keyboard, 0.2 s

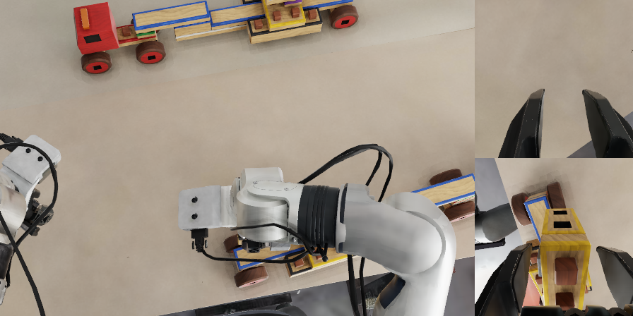R 20 776 162, 1 100 0, -3 0 100, 55. L -285 806 190, 10 99 14, 82 0 -57, 30. Camera 929, 0 95 32, 100 0 0

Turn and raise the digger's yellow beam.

R> f5 L> x1
